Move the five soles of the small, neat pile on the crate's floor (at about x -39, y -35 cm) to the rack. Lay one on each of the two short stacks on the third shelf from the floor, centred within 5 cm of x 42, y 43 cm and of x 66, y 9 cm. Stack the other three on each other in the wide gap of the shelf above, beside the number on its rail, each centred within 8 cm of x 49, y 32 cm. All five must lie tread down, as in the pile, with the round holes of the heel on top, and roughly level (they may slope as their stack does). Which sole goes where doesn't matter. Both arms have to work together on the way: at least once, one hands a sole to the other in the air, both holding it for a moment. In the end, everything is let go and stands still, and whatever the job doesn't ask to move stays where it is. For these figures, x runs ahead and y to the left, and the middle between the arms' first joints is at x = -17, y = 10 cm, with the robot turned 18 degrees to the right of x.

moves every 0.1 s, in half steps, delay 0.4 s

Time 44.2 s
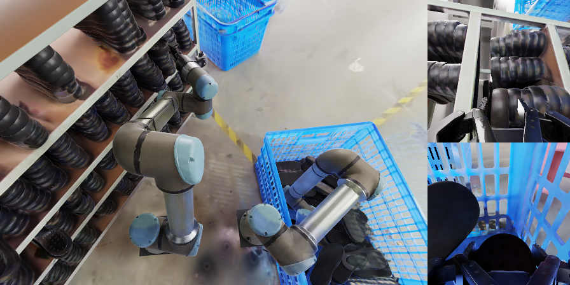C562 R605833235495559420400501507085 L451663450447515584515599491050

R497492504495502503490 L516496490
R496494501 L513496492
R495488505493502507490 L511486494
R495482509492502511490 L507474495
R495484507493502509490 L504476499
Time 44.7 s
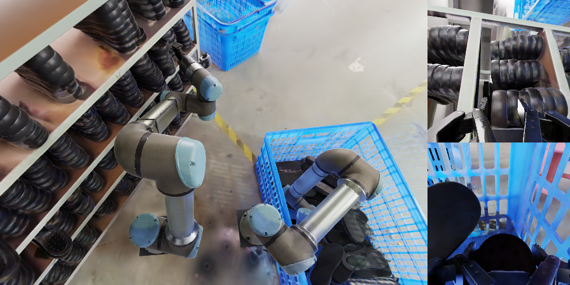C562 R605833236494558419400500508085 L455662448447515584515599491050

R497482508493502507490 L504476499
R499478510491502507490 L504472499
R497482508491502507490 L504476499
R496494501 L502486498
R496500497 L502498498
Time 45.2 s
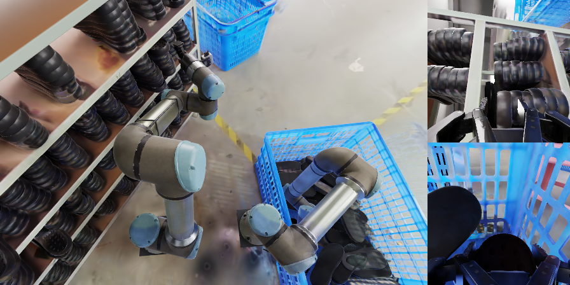C562 R605830238490554417401496509085 L456659447447515584514599491050

R496500497
hold
hold
hold
hold
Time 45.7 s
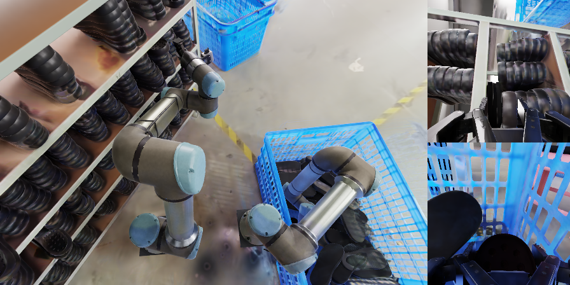C562 R605827239488550415401493511085 L457656447447515584515599491050

R498496500499502504490
R494490497496504512490
R491484495493508521490
R489474494489512533490
R487466494488518541490
R488458496489520547490
R492454497491522549490
R498450500491522549490
R504452501493522546490
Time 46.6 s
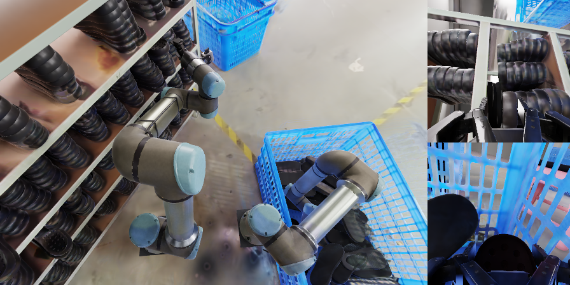C562 R603824238475543413404479517086 L457656447447515584515599491050

R508456501494520540490
R508466501498516530490
R506478501499510520490
R502490500501506508490
hold
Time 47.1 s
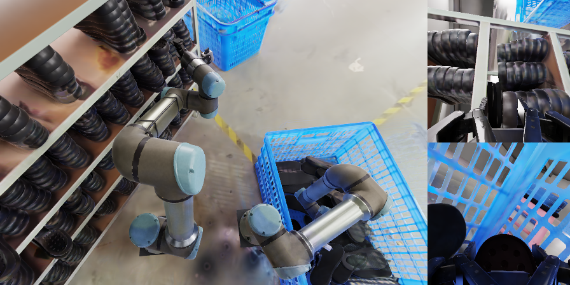C562 R602813238448522417422447535085 L457656447447515584515599491050

hold
hold
hold
R508482525
R523432588497500495490
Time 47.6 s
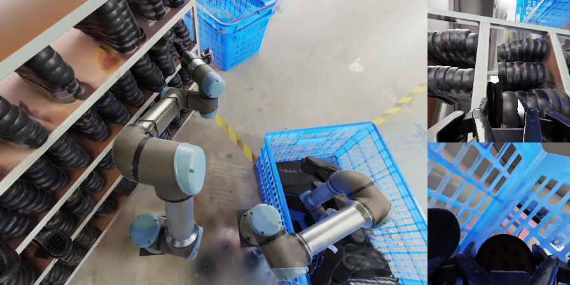C562 R603809238441514421432439540085 L457656447447515584515599491050

R529366672495500493490
R512314732493502491490
R499370660495502495490
R475370654495502495490
R459374640493502495490
R453370643495502495490
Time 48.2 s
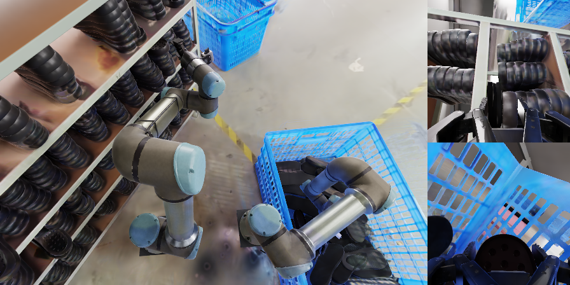C562 R606793258441514421430442542085 L457656447447515584515599491050

R475440563
R494486515
hold
hold
hold
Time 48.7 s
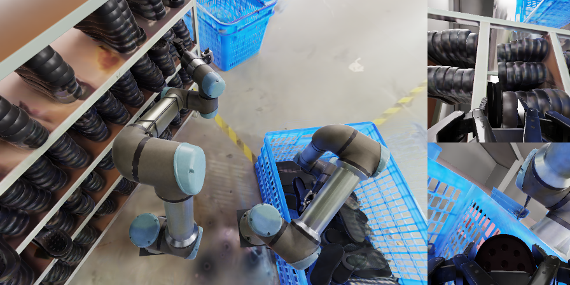C562 R600764292440513421429446546085 L457656447447515584515599491050

R489472517498504498490
R459404557492516497490
R420324603487532494490
R393276626481542493490
R390286615481540493490
R420350575484528496490
R461430533492512499490
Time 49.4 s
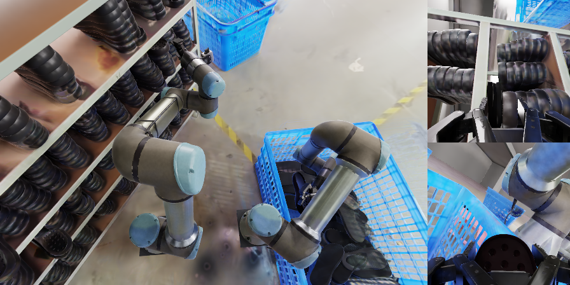C562 R595753299435511425431449552085 L457656447447515584515599491050

R491482509
hold
hold
hold
hold
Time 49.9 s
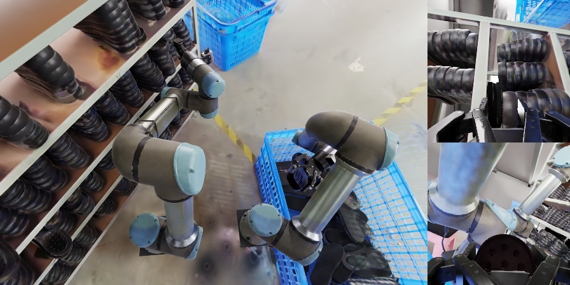C562 R578718317420506440444458571085 L457656447447515584515599491050

L525504498498506502500
L591520485487526506500
L686546461474552512500
L773574415463578517500
L696556432474556512500
L723570385469566516500
L767596319463586521500
L733582334469576518500
